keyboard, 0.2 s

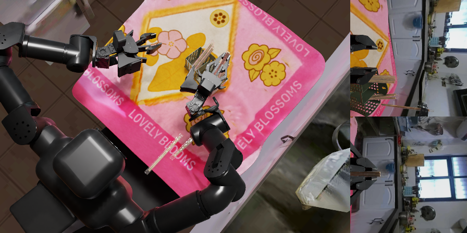R 173 1135 407, 54 -6 84, 84 5 -54, 9. L -78 1235 510, 89 21 41, 43 -4 -90, 36. Camera 1473, 0 99 17, 100 0 0

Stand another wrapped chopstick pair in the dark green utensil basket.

R> a1 f32 s1 x9 L> x1
